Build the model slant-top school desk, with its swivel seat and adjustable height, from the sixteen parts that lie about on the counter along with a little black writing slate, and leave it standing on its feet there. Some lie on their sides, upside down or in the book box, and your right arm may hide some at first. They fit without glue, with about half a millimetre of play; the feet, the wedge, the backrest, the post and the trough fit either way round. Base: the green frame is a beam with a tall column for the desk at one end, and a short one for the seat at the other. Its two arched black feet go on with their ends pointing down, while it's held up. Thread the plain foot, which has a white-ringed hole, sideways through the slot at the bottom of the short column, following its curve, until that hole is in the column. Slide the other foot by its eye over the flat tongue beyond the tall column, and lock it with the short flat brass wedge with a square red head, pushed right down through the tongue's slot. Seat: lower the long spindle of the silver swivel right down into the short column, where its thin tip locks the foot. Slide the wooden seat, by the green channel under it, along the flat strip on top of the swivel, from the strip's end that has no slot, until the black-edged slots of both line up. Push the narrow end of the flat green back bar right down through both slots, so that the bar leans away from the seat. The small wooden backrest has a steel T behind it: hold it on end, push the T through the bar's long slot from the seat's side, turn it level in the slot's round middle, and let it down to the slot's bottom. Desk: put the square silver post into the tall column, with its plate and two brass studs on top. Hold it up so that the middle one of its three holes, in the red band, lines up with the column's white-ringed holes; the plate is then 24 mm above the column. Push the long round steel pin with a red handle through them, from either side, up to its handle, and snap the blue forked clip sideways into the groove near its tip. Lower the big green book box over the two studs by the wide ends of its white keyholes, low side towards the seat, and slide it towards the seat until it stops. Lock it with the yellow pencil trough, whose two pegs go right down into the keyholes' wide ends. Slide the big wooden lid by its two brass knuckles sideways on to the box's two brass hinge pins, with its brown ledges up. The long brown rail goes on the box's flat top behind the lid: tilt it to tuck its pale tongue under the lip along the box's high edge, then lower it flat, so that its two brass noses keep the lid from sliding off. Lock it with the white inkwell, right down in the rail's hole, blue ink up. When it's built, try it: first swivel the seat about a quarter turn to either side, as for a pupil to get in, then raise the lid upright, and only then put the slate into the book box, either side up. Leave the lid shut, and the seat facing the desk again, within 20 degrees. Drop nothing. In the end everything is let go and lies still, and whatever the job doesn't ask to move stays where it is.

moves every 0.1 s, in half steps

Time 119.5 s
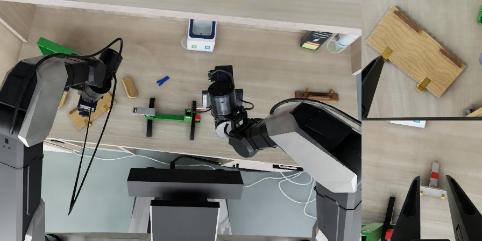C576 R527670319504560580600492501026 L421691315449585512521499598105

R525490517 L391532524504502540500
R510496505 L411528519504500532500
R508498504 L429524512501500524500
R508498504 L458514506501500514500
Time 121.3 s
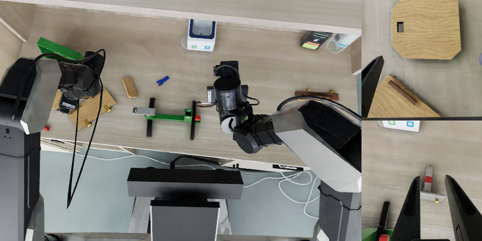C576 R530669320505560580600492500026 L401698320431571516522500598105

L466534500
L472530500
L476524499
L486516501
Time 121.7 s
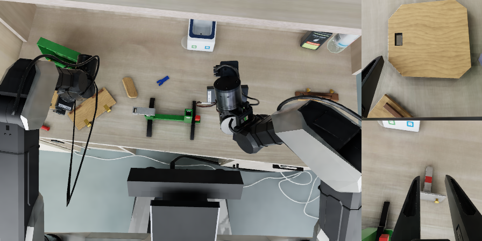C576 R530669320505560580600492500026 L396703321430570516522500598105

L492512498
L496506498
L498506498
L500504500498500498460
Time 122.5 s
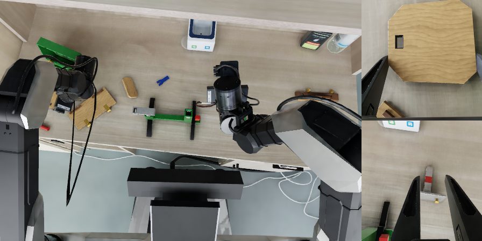C576 R530669320505560580600492500026 L395705321431570515522501597092

L502500498500500498460
L502490498
L502482500
L500466500
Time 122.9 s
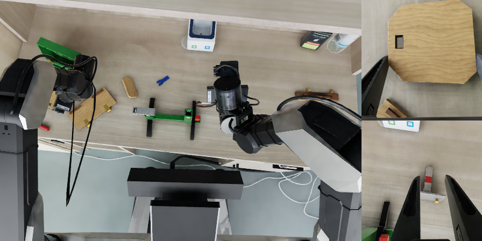C576 R530669320505560580600492500026 L395703320431571515522501597092

L500454502
L500464504
L500482504
L500496502
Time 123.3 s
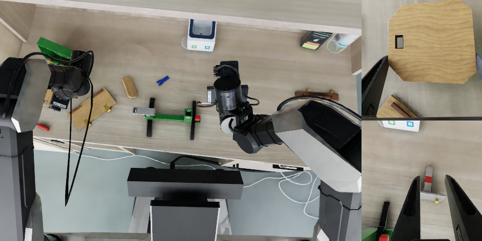C576 R530669320505560580600492500026 L395698321431571515522501597092

hold
hold
R510512491484500499507 L521486489500510502490
R519524481468498498507 L541474476500520502490
R533528476454498499500 L572458464500532500490
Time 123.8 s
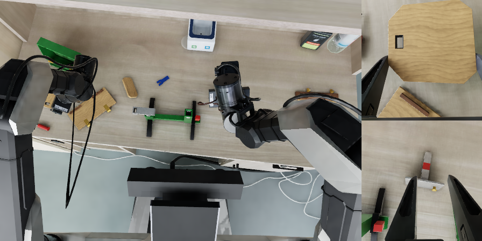C576 R531673318504569572600491502032 L398697318432571518528502596092

R539532472446498501500 L588448457502540500490
R544536470442498499500 L596446453502544500490
R544538468440498497500 L595448451502544498490
R544542468440500497500 L598452455502544498490
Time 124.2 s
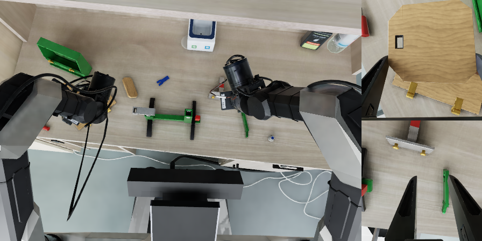C576 R540680309502594534599494509033 L418687309441571539557501582092

R542550466440498497500 L598452457502544500490
R542554464438498497500 L602458460502546500490
R544554464438498497500 L606464464502548498490
R538550470446498497500 L610470468502548498490
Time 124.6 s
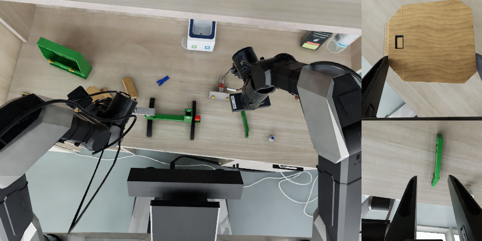C576 R548688301503600493599498514033 L437679301456571555580502560092

R531546474456498496500 L613474470502548498490
R517532485472498498500 L615482476502550498490
R508522494486500499500 L615486480504550498490
R504512496494500500500 L615496484502548498490
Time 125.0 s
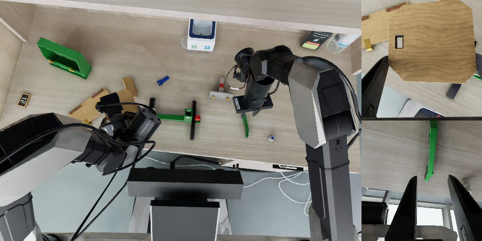C576 R551694298504597475599500515033 L459676297478570568595501530092

R502506498 L617504484500548498490
L617510488500550498490
L620508493502548496490
L592516497502536496490
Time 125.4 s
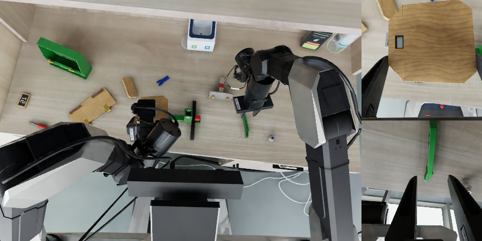C576 R551694298504597475599500515033 L481678294501571570600501496092

L566526500502524498490
L532530504502512500490
L512530505
L504520504
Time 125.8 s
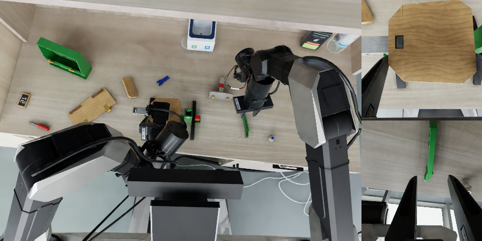C576 R551694298504597475599500515033 L487683295508570571599501488092

L500514504
L500508504
L500506504
L500502504
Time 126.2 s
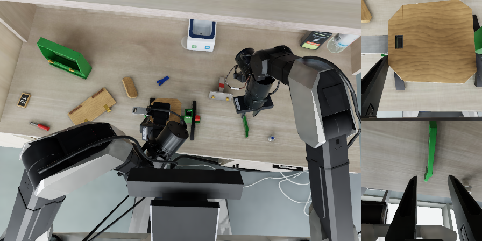C576 R551694298504597475599500515033 L487685295508570571599501488092

hold
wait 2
L500502504
L500506504
L498508502
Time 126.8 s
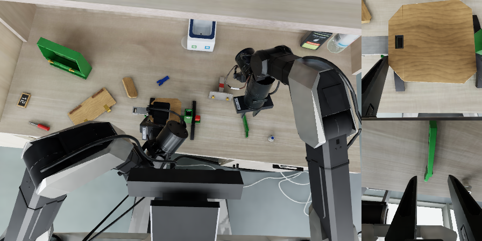C576 R551694298504597475599500515033 L487685296508570571599501488092

L498506502
L498502502
L496498502500498498490
hold
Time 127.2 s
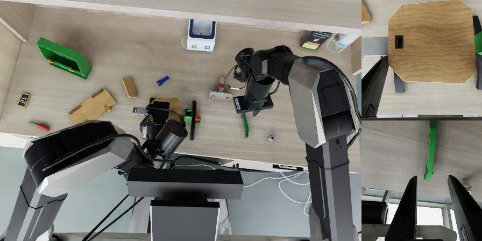C576 R551694298504597475599500515033 L487686296508570571599500489092

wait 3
L498500500
L496500500
L496500500
L496500498500502502490
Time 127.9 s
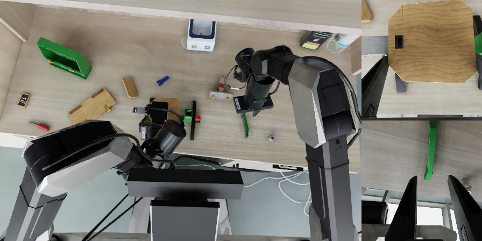C576 R551694298504597475599500515033 L486686296508570571599500489092

hold
hold
hold
hold
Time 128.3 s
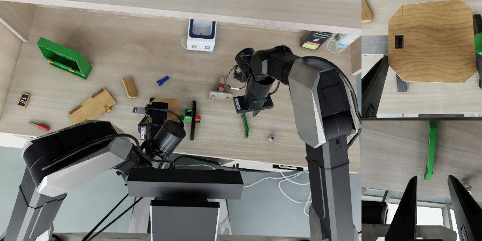C576 R551694298504597475599500515033 L486686296508570571599501488092

L498502500
L496506498
L494504500
L492502500
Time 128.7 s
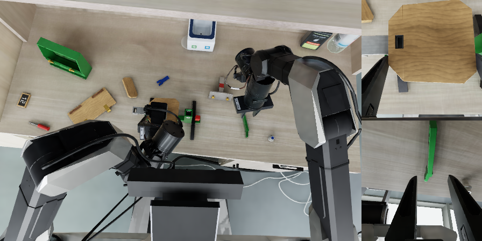C576 R551694298504597475599500515033 L485686296508570571599500488092

L488502501
L486502501
L490502501
L494502500
